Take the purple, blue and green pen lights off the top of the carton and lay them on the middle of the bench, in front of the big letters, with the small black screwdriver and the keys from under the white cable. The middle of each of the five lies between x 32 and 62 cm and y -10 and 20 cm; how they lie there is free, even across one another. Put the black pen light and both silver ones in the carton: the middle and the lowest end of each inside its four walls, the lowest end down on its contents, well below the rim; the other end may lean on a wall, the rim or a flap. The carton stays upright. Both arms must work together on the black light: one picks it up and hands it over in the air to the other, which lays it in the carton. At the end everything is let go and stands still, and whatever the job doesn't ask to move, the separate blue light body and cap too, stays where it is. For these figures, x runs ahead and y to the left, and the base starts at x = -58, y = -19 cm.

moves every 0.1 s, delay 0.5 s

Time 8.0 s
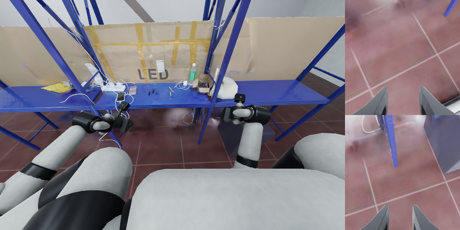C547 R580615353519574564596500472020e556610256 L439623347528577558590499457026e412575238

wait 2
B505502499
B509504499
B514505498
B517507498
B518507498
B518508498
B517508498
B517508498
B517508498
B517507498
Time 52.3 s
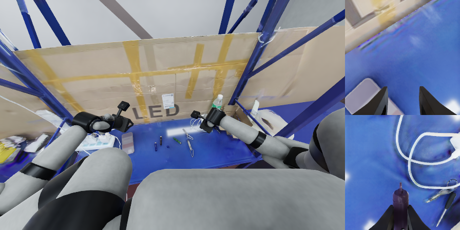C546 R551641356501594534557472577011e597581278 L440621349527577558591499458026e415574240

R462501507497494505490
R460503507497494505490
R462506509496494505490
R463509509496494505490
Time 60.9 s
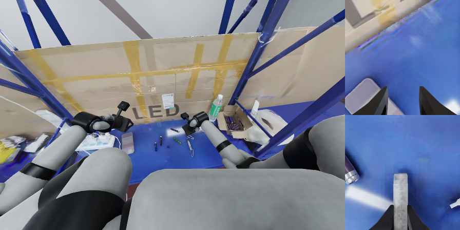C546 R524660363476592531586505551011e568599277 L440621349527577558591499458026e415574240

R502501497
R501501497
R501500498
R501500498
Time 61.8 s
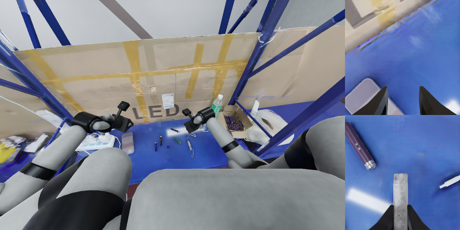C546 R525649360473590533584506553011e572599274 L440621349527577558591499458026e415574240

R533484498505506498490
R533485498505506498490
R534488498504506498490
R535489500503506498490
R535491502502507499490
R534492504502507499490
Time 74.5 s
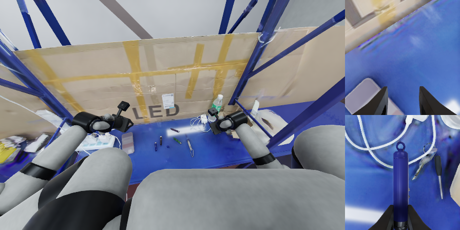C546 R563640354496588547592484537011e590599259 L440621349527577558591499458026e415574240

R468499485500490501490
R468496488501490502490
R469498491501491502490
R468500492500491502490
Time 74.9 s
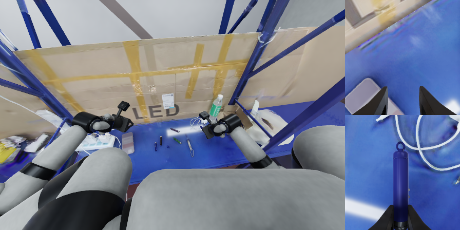C546 R550641347487589544586488549011e590599258 L440621349527577558591499458026e415574240

R468505493499491502490
R468510494499492502490
R468513496498492502490
R469516497498492502490
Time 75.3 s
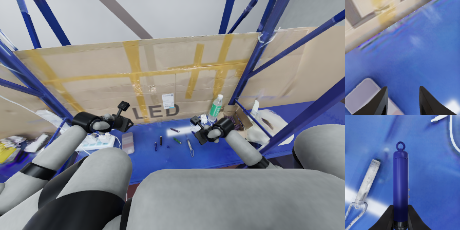C546 R537643339480590539579492561011e591598259 L440621349527577558591499458026e415574240

R473515499498493502490
R477513499498494503490
R480509501499495503490
R488503502500497501490
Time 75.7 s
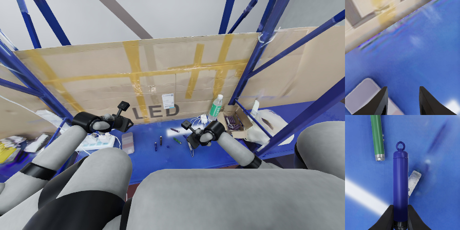C546 R525647335474591533571495570011e589597262 L440621349527577558591499458026e415574240

R491503503
R492506504
R492508503
R492505502
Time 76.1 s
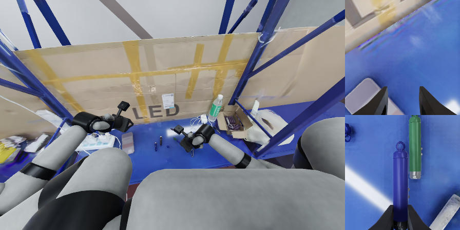C546 R515654333470592527565500576011e586597266 L440621349527577558591499458026e415574240

R493504503
R494502502
R494502502
R493503503
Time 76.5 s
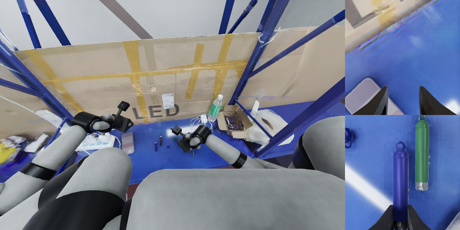C546 R513658334470592526564500577011e584597268 L440621349527577558591499458026e415574240

R493503503
R494500502501499502514
R496499501501499501509
R497499500500499501507
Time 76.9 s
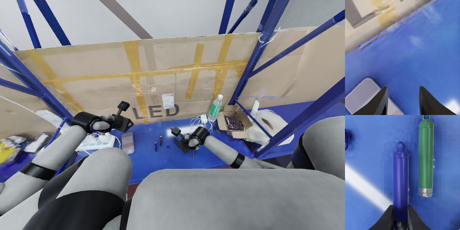C546 R513660334470592526564500577011e583597268 L440621349527577558591499458026e415574240

R497499500
R497499500
R497498500
R497498500
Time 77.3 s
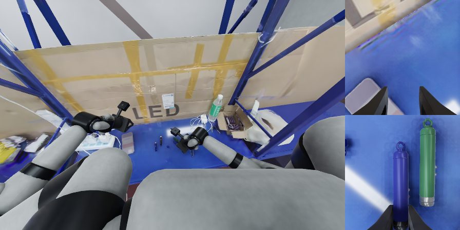C546 R511662335469591526564500577012e582597269 L440621349527577558591499458026e415574240

R498498501
R499498501
hold
hold
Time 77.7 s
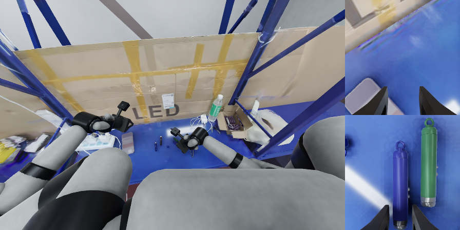C546 R511662335469591526564500577019e582597269 L440621349527577558591499458026e415574240

hold
R503492498
R506484496501502500500
R515480494501509501508
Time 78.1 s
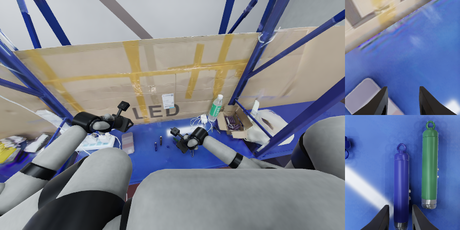C546 R511662335468591526564500577019e582597268 L440621349527577558591499458026e415574240

R524484492501515502508
R526491488499517502505
R524494487498517502500
R523493490498518503500
R520491491497517503500e475516467
R512495492497511502500e478511477
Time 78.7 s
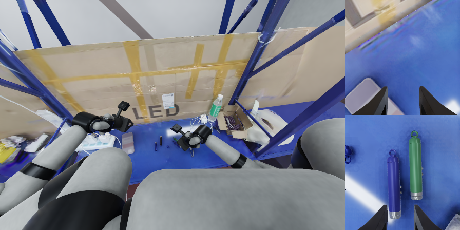C546 R514654336468589532569499572024e583599264 L440621349527577558591499458026e415574240

R508496494497509502500
R511495496497509501500
R514494498497509500500
R511496497497507500500
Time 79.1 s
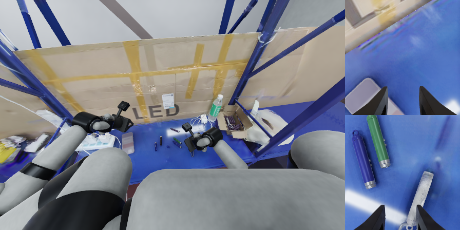C546 R523651334474588539584501555026e581604252 L440621349527577558591499458026e415574240

R508497497498505500500
R505501497498503500500
R504505499498503500500e490501495
R504507500499503500500e489501496
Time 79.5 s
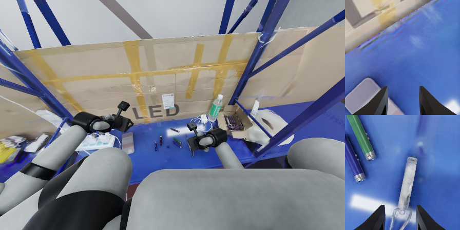C546 R529648333478589540591505541026e572608245 L440621349527577558591499458026e415574240

R501508498498502501500
R500506497
R501502499
hold
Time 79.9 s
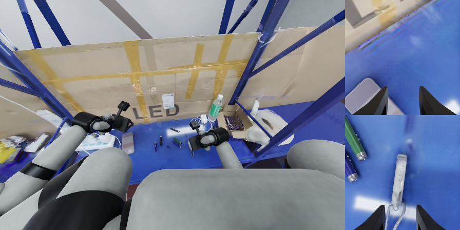C546 R531647333480589540594506535026e569609244 L440621349527577558591499458026e415574240

R502500499
R502500499
hold
hold
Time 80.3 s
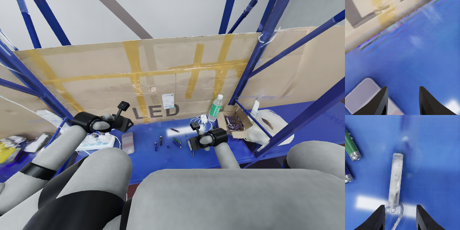C546 R532650333480590539594507533026e566610243 L440621349527577558591499458026e415574240

hold
hold
R495509503
R490520506500499500500
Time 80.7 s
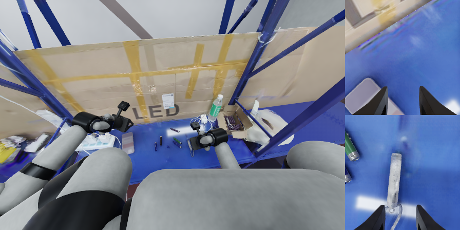C546 R532650333480590539594507533026e566610243 L440621349527577558591499458026e415574240

R490521507
R490514507
R493509510
R494510509
R497507506
R497502505
R498500504
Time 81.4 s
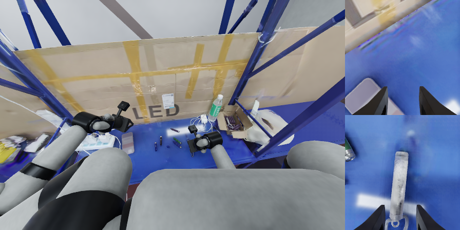C546 R529658334480591537594507533026e565610244 L440621349527577558591499458026e415574240

R499501503
R499501501499499500473
R499501501499499500473
R498499500500499501488
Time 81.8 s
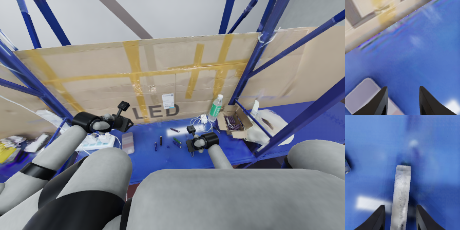C546 R528662337480590538594507533026e564610246 L440621349527577558591499458026e415574240

R498499499499499501489e495500499
R497499500500499501489e494500499
R498498500500500500489
R499496498
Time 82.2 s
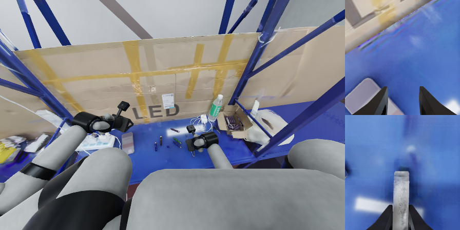C546 R528662338480590539594506533013e564610246 L440621349527577558591499458026e415574240

R500492497
R502484495500498500490
R503478494500496500490
R505474493501493501490
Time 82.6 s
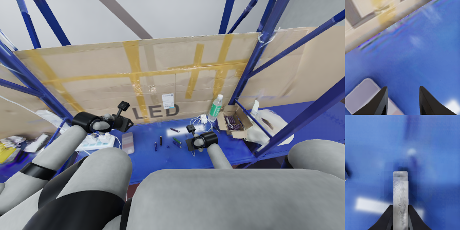C546 R528662338479590539594507534012e563610246 L440621349527577558591499458026e415574240

R505471492501492502490
R505480496501495500490
R502492499
hold
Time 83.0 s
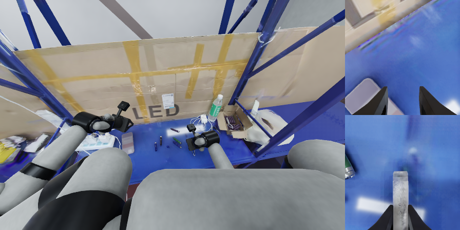C546 R528659337479590539594508534012e564610246 L440621349527577558591499458026e415574240

hold
hold
R512493504502501499490
R523487510504504498490
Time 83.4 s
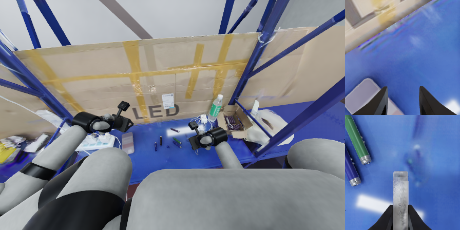C546 R529650335474589538590509542012e571609245 L440621349527577558591499458026e415574240

R532484515506506497490
R530485513505505497490
R530487514504505497490
R529488515504505498490
R530490517503505498490
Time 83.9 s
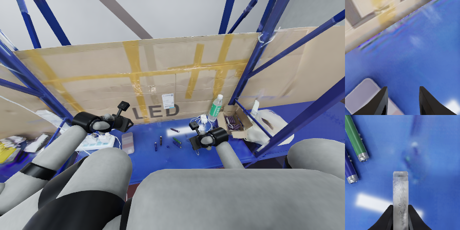C546 R532649335475589539591508541012e572609245 L440621349527577558591499458026e415574240

R531491519503505497490e513494510 Le497493501
R530493519502505498490e513494513 Le496492501
R532495520502506497490
R532495521502506497490
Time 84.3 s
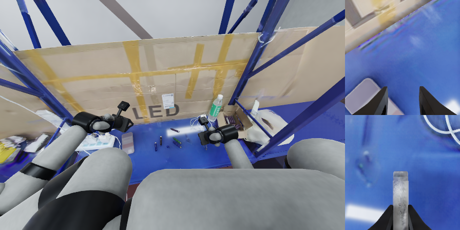C546 R545645341482587546594501534012e575608246 L440621349527577558591499458026e415574240

R528495521501505498490
R529495521501506497490
R529495521502506497490
R530495522502505498490e510491516
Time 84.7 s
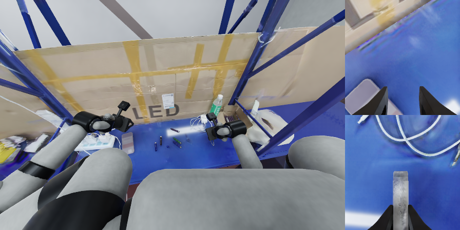C546 R558642347489586549596498526012e579607249 L441621349528577558591499458026e414572240

R531495522501505498490e511489517
R533494522501506496490 L511505494499496499500
R532493522502506496490 L522512489498493499500e506511498
R532495522501506496490 L534517484497492497500e511519497
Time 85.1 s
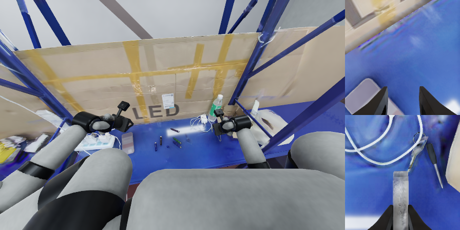C546 R570642354497587550598493518012e581605254 L440621349527577558591499458026e414572240

R532496523500506496490 L532515485497491497500
R531496524499506497490 L531513488498491497500
R528497525498506497490 L532513488497492498500
R528498526497506497490 L532513488496493499500e539543496
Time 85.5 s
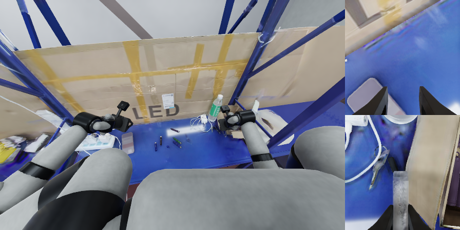C546 R582642362503587550599491511012e584602261 L441623349524577560593500462026e415574240

R526498527497506497490 L533511489496494499500e562556493
R522505526499505497490 L533512492496493498500
R516512525500503498490 L535513492495494498500
R508519518e496481523 L533514490493495500500
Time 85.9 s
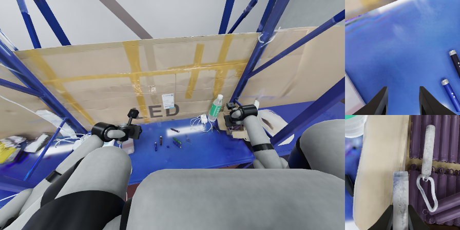C546 R595643369511588546599486502012e585597270 L453631342518579559597496476026e422584238

R503519513 L530512491493495500500
R500508510 L520506495496497499500
R500502507 L515506496497498500500
R500503504 L514508495496498501500
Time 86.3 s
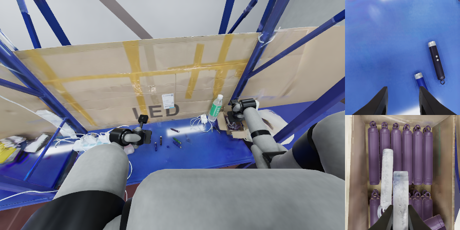C546 R606647378519589541598482495012e585590281 L465638338513583555599495485026e442601237

R499504503 L518509494495498500500
R499503503 L513507496496498500500
R499503502 L509504497497499500500
R499502501500500500514 L506505498
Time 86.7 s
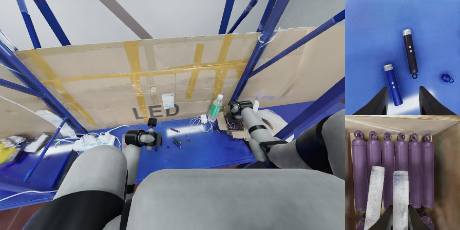C546 R608653382519590540598482494012e584585287 L475642335510586549599494491026e460609237

R499502500500500500508 L504505500
R499502499500499500506 L504506501e510500501
L504505502e513500501
L507504501
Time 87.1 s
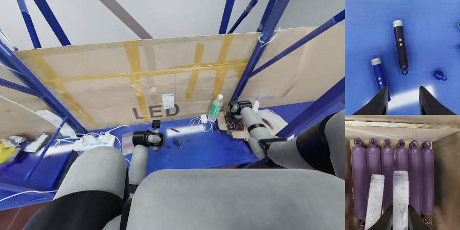C546 R609653384519589541598482494012e583584289 L480646334508589545600495494026e467611238

L506502501499501499500
R499498501 L504500501
L504498502
L503497502
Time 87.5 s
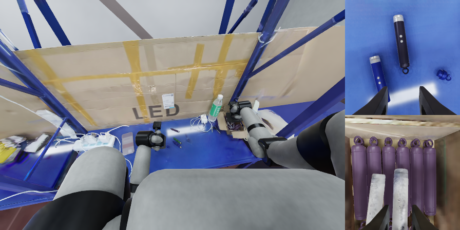C546 R608654384519590540598482494019e583584289 L480649333506590544600497494026e469611238

L503497502
L503497502
L503497501
L502497501
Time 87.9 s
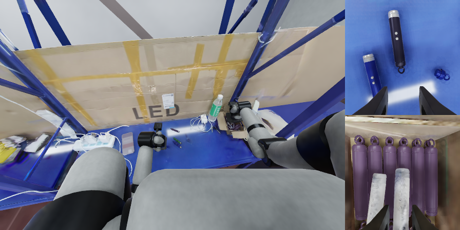C546 R608655384519589541598482494019e583584289 L481651333506590542600496494026e471611238

L501498501
L501498501
L501498500
hold
hold
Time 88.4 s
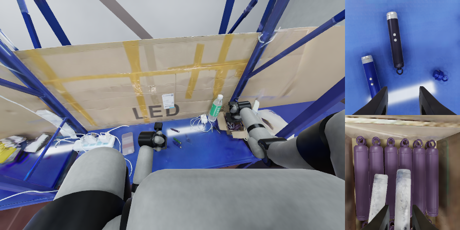C546 R608655384519589541598482494019e583584289 L482651333506590543600496494026e471611238

hold
R498490496
R496480492
R492474484500502501507
R489473478500503501507
R482484476501504503500
R477494477502505505500
R471500477502506506500
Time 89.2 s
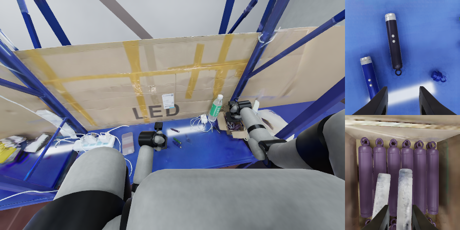C546 R607652384518589542598482495019e583586287 L482650334507590543600495494026e471611238

R468502477502505506500
R467503479501505507500
R470505480500505506500
R469508481498505506500e462512490
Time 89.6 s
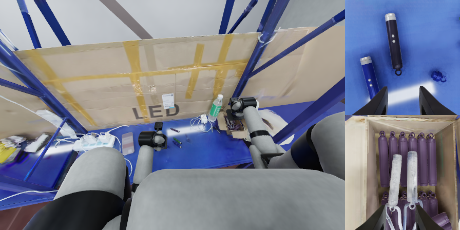C546 R601641377518588544598484491025e582593279 L482650334507590543600495494026e471611238

R471508483497504505500e462509493
R478506490497502504500
R482506492498501503491
R486506492498502502491
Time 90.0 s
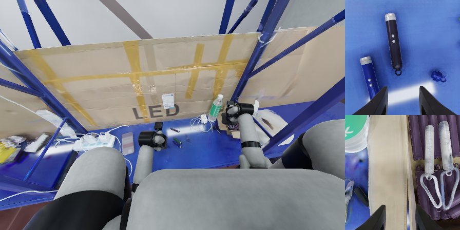C546 R589641369514588546598492484025e572602271 L482650334507590543600495494026e471611238

R487507491497503502494
R488505493497502502500
R492503495
R496505496e488499500
